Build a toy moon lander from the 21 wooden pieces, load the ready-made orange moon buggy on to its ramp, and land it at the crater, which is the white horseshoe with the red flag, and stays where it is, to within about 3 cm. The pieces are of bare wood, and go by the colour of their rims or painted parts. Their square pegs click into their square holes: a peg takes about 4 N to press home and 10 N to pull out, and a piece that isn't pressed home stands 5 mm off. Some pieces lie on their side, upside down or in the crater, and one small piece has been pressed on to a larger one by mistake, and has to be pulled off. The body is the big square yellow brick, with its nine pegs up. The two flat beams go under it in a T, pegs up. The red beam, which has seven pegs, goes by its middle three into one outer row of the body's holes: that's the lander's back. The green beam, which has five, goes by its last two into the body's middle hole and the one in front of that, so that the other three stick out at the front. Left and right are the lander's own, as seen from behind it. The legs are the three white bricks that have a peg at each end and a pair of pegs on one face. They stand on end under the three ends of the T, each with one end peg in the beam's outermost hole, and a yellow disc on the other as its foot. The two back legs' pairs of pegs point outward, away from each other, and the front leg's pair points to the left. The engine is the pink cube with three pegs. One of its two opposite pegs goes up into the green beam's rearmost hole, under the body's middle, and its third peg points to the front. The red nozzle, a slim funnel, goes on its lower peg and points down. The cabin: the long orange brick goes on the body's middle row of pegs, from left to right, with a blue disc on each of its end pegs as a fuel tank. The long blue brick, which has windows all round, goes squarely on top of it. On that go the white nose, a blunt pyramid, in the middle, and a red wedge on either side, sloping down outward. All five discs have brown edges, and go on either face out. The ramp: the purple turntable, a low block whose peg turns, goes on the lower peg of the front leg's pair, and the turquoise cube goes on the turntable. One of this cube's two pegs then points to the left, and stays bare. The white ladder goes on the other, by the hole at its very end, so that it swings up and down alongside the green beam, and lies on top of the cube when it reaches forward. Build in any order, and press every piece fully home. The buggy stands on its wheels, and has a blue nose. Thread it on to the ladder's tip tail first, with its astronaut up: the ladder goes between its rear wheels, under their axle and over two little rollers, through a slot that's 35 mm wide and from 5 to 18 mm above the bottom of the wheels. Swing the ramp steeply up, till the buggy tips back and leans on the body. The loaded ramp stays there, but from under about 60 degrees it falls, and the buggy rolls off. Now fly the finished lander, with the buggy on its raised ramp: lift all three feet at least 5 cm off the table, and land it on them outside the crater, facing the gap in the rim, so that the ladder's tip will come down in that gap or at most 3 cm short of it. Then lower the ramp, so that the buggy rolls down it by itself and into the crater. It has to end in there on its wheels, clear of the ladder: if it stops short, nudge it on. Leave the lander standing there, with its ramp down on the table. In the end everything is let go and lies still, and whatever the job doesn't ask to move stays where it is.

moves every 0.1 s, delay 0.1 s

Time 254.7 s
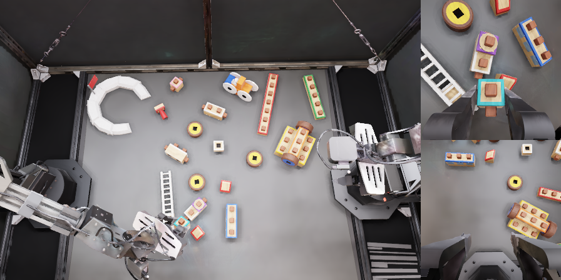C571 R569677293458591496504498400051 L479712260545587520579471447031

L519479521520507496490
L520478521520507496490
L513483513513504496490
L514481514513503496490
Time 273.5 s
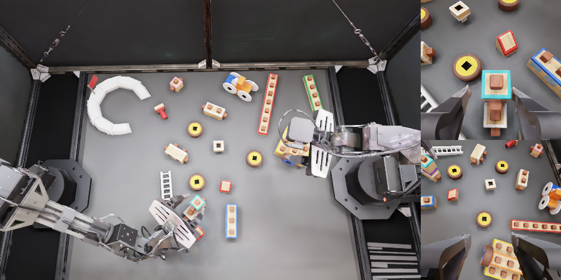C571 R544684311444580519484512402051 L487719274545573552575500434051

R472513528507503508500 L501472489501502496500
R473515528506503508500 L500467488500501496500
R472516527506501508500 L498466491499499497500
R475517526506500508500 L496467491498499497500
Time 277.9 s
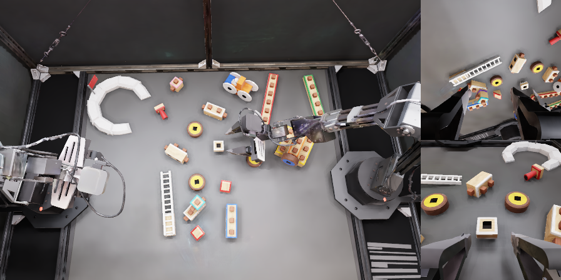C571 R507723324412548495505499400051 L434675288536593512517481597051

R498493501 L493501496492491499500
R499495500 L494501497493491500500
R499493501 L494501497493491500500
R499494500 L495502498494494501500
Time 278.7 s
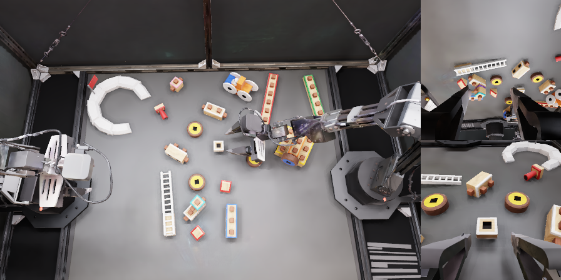C571 R507723324412548495505499400051 L429673285540592504499497600051

R498493500 L500502499498498501500
R499493501 L502503500
R499495500 L502503500
R498493500 L502503501
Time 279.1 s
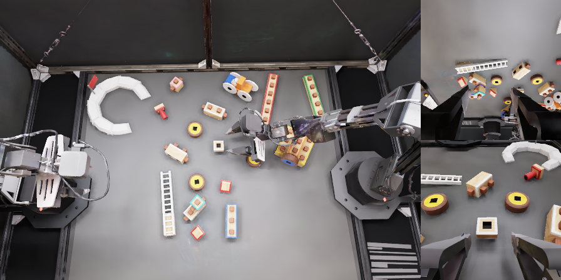C571 R507723324412548495505499400051 L428673285540592503496499600051

R498494500 L502503500
R499493501 L502503500
R499494500 L502503500
R499494500 L503502500
R498493500 L502503500
R498493500 L502503500
R499494500 L502503500
R499493501 L503503500
R493497499 L502502500
R488500499 L502502500
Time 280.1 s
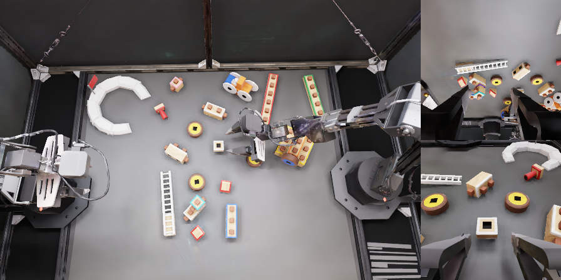C571 R507722324412548495505499400051 L428673285540592502496499600051

R489501497 L502503500
R489500495 L503503500
R489501496 L503502500
R488499496 L502503500
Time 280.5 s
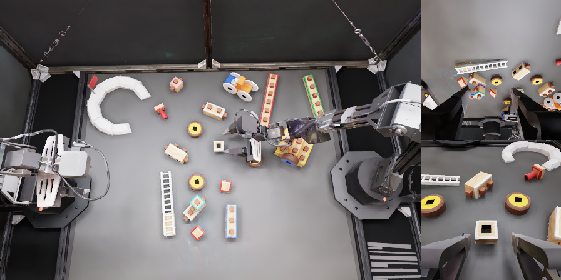C571 R504724324412548496504499400051 L428673285540592502496499600051

R492498497 L502503500
R493499497 L503502500
R492499497500499500500 L503502499
R490499496 L502502500
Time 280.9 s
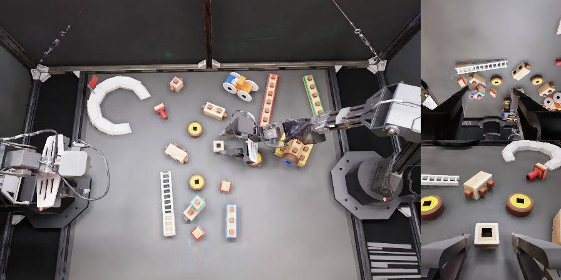C571 R501726323412548496504499400051 L428673285540592502496499600051

R491500496 L502502500
R493499496 L502502500
R495497498 L502502500
R497496498 L502502500
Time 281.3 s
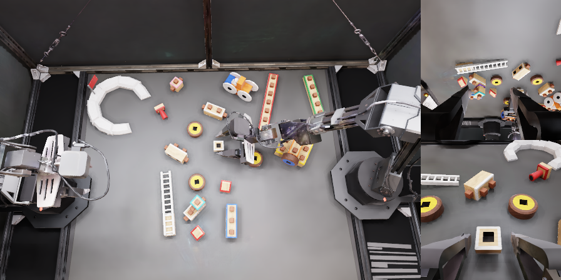C571 R499727323412548495505499400051 L428673285540592502496499600051

R498495498 L502503500
R498495498 L503503500
R498496497 L503503500
R498496498 L502502500
R498496498 L502502499
R498495497 L502503500
R499495498 L502502500
R498495497 L502503500
R498495497 L503503500
R498495497 L502502500
R498495498500499501460 L502502500
R498495497500499501460 L502502500
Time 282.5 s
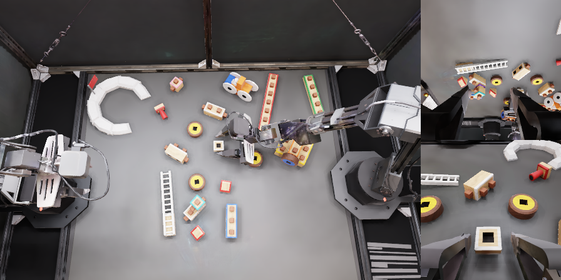C571 R499727323412548495505499400051 L428673285540592502496499600051

R498495499500500502462 L502502500
R498495499500500501470 L502502500
R499496498500500501470 L502503500
R499496498500499501470 L502503500
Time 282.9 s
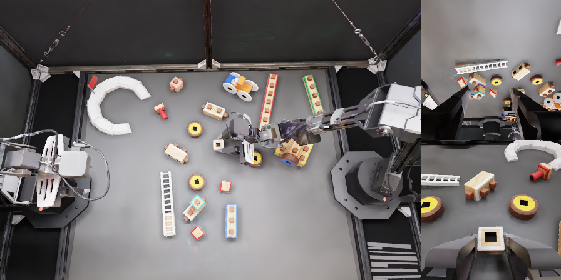C571 R499727323412548495505499400030 L428673285540592502496499600051

R499496498 L502503500
R499497499 L503503500
R499495500 L502502499
R499496499 L502502500
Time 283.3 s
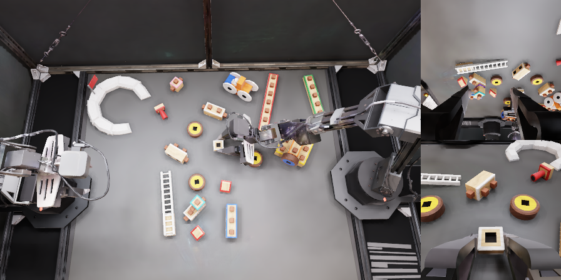C571 R499727322412548494506499400030 L428673285540592502496499600051

R499496500 L502503500
R498495500 L502503500
R499496500 L503502500
R498495500 L503502500
R498496500 L502504500
R500496500 L502502500
R498494499 L503503500
R500496500 L502502499
R499496499 L502503500
R500496499 L502502500
R499495500 L503503500
R499495500 L503502500
R499496499 L502502499
R499495500 L502503500
R498483501501501501490 L502503500
R496470504502502502490 L502503500
R495460513504508501490 L502502500
R494455521506513499490 L502503500
R498453522504517497490 L502503500
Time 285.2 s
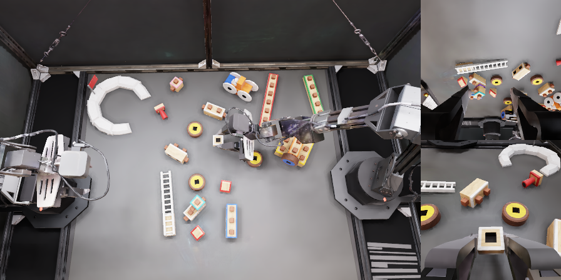C571 R499720326413549501500502400030 L428673285540592502496499600051

R501451521502519496490 L502502500
R507448513499519495490 L503502500
R511448506497519495490 L503502500
R516452497494517494490 L503502500
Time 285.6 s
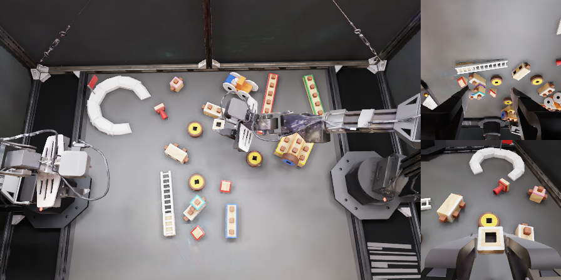C571 R501707334420556521478505403030 L428673285540592502496499600051

R519456490491515493490 L502502500
R520471482488512491490 L502502500
R519481476487509490490 L502502499
R517502474487506486490 L503503499
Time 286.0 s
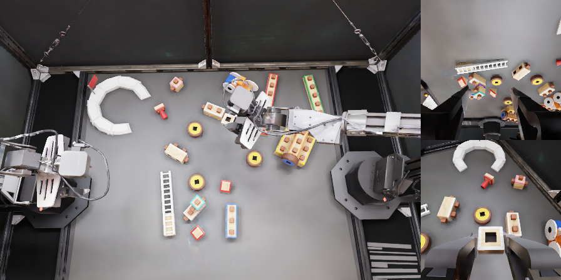C571 R509697332433568529460500408030 L428673285540592502496499600051

R516516474487504484490 L503503500
R509512483492501490490 L502503499
R509516483492501489490 L502502500
R510518480492501487490 L502503500
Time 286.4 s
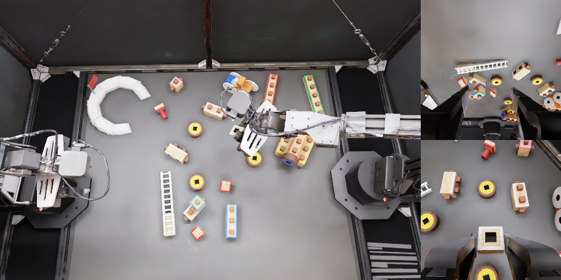C571 R515702325447582523454495411030 L428673285540592502496499600051

R513523474490501484490 L503502500
R516524472489500483490 L502503500
R517521471489500482490 L502503500
R518519471489500482490 L502503500
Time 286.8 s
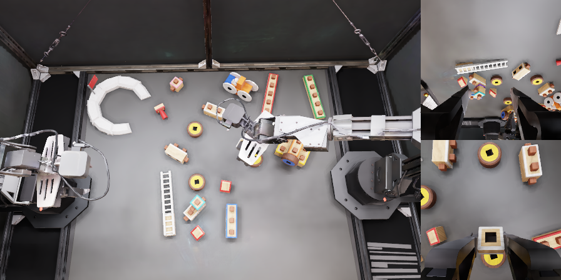C571 R522712317466593514451495413030 L428673285540592502496499600051

R518515470489500483490 L502502500
R519514468489499483490 L502503500
R519512468489499482490 L503502500
R520509468489498482490 L503502500
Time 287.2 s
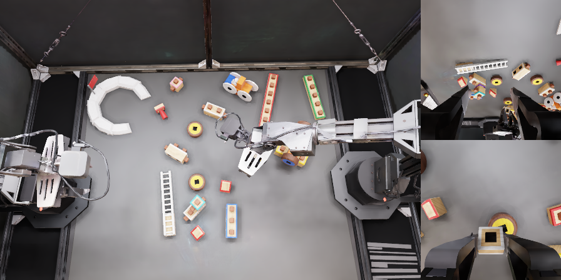C571 R530719307488599502449496414030 L428673285540592502496499600051

R521507467488498482490 L502503500
R521504467488498483490 L502503500
R521501468489498483490 L502503500
R521499469489497483490 L502501500
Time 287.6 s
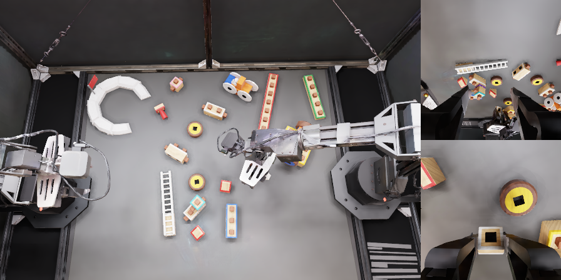C571 R539723297511599489448496414030 L428673285540592502496499600051

R514497479492497489490
R512495481493498490490
R511495482493498490490
R513495480493497489490
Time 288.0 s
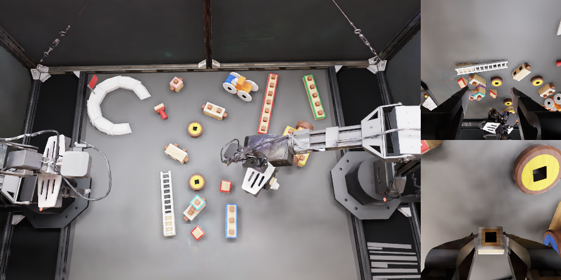C571 R545723291526595481449497414030 L428674285539592502496499600051

R507495486495498494490
R504500491497498496490
R504503493498498498490
R505504494498499498490
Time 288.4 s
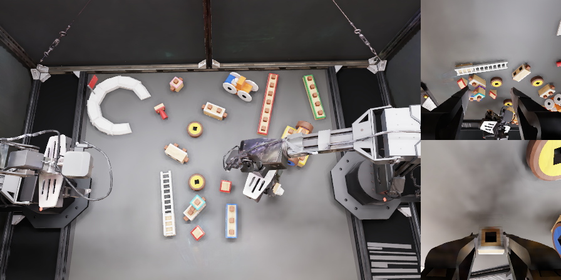C571 R548723286536590476449497414030 L428674285539592502496499600051

R505504494498498498490
R506505494498498498490
R506505493498498497490
R508505493498498497490
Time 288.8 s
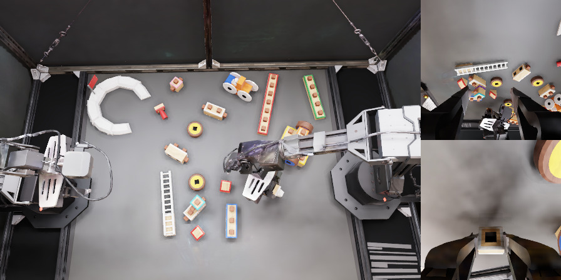C571 R549726285538589475449497414030 L428674285539592502496499600051

R506502494498498498490
R505499495
R505498496
R504497497
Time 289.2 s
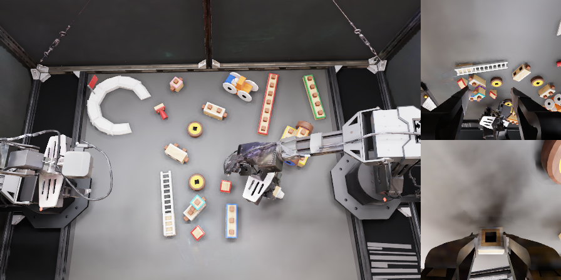C571 R549727284539588474450497414030 L428674285539592502496499600051

R504497497
R504497497
R503497497
R505498497
R504498497
R502497497
R501497499
R501497499
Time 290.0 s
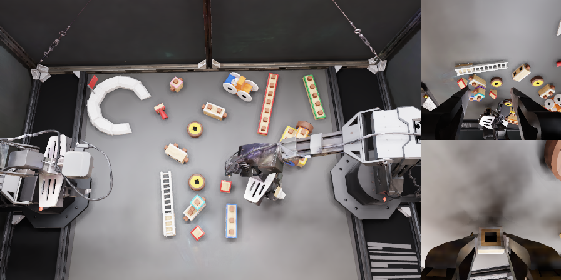C571 R551727284541588474451497413030 L428674285539592502496499600051

R500496499
R500497499
R500497500
R499497499
R500497499
R499497499
R500497500
R499497500
R500498500
R500498499
R500497500
R500497500
R499498500
R499498500
R500498499
R500498500
R500497499
R500500500
R498503500501501501490
R497505501
R499507502
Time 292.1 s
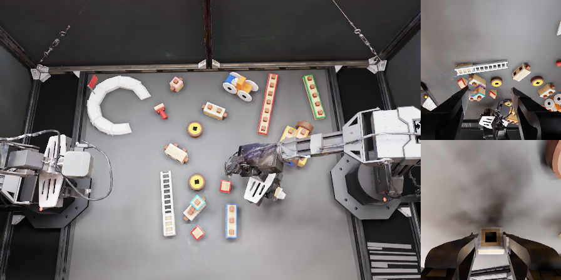C571 R550728284540588474451497413030 L429674285539592502496499600051

R499508502
R500509503501502499490
R500507502
R500504503
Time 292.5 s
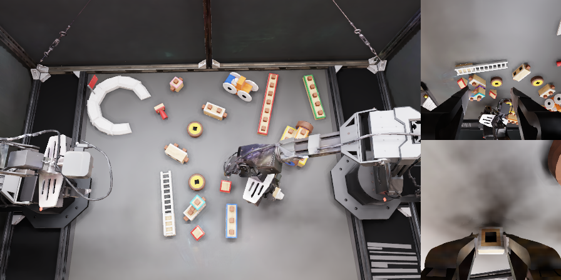C571 R550730284539588474450497413030 L429674285539592502496499600051

R501502503
R500502503
R500502502
R500502502
R500501502
R500501502
R501501502
R500502502
R500501502
hold
R500502503
R501502502
R501501502
R501502502
R501502502
R500501502
R501502502
R501502502
R501502503
R501502502
R501501502
R501499503
R500500502500501500490
R499501502
R499502502
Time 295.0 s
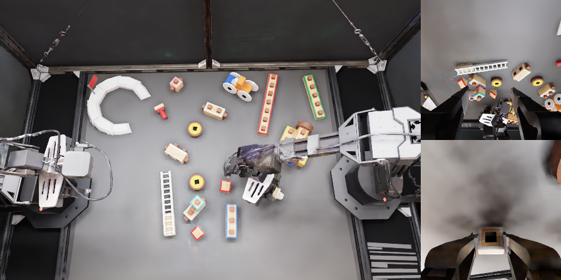C571 R550730284540588474450497413030 L429674285539592502496499600051

R500502502
R499503502
R500502501
R500502501
hold
R500501502
R500501502
R500501502
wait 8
R498498501
R496497501501500500490
R497497501501500501522
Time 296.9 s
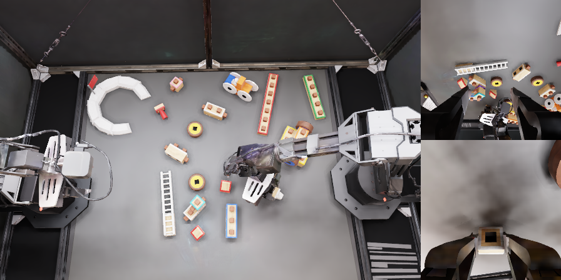C571 R549730284539588474449497414030 L429674285539592502496499600051

R495497500501500501522
R497497500500500501519
R497497499
R497498500
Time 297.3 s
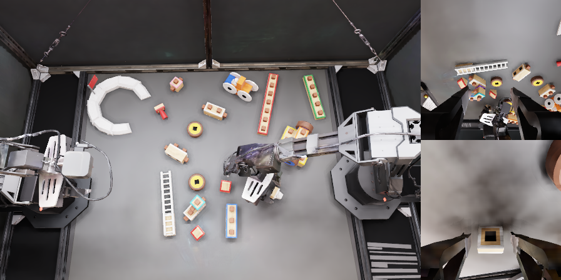C571 R549730284540588474449497414051 L429674285539592502496499600051

R496498500
R497498499
R497498500
R497498499
R492488503501500503500
R489478506501500504500
R491473504504499504500
R494472501507498503500
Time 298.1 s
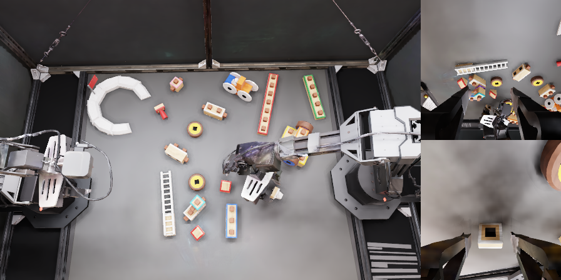C571 R548727285539589475449498414051 L429674285539592502496499600051

R503477498512497503500
R511482494515496503500
R515486494518495504500
R516487495519495505500
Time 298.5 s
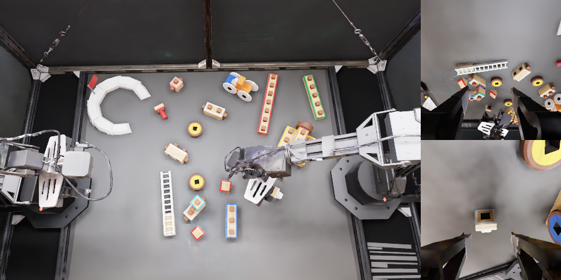C571 R550721286537592488450509414051 L429674285539592502496499600051

R514488497519495507500
R514488498519495509500
R512489499519495511500
R510489499518495512500
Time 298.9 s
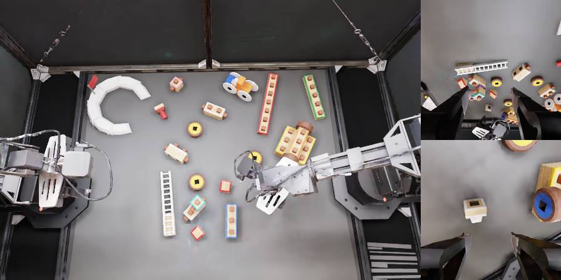C571 R555717286529595510451524416051 L429674285539592502496499600051

R508489500516495514500
R507489501515495515500
R505488502514495516500
R504488501514494517500
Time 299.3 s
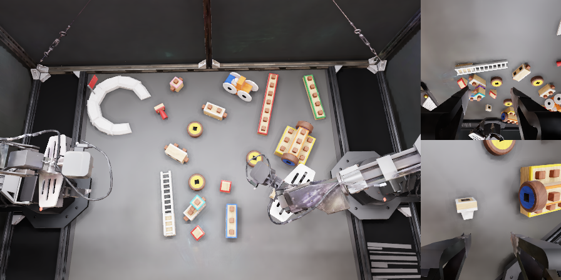C571 R558714287512595529449531420051 L429674285539592502496499600051

R501488501512494518500
R500489500510493519500
R499489499509493519500
R497489498508493520500
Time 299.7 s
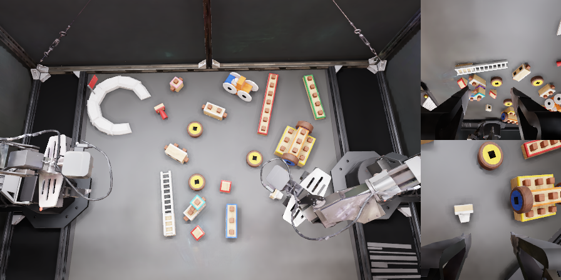C571 R558710288490591540446529421051 L429674285539592502496499600051

R496488496506493520500
R497489495504492520500
R495489494503492520500
R494489494502492520500
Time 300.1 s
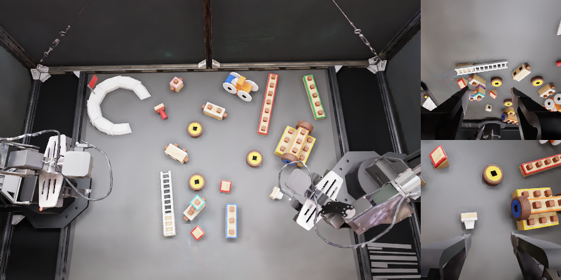C571 R557706287467584543444519419051 L429674285539592502496499600051

R494492492501492519500
R494495491500491518500
R494503491499492516500
R495509491499492514500
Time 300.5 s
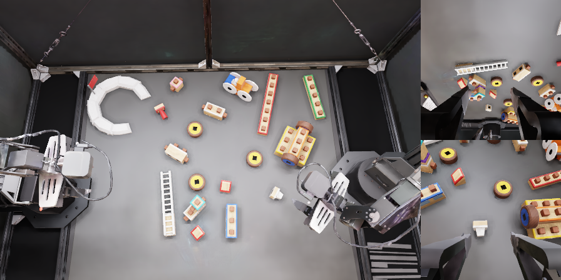C571 R555704285446575538447505415051 L429674285539592502496499600051

R495522493500493509500
R497528496501495505500
R499530497502496501500
R500521498503496500500
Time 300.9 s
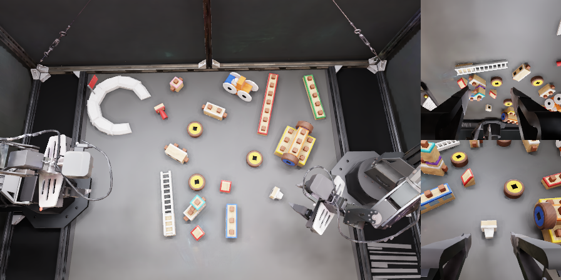C571 R554711283437570533451497413051 L429674285539592502496499600051

R497517500503497500500
R496516501502498500500
R495515502
R496513503
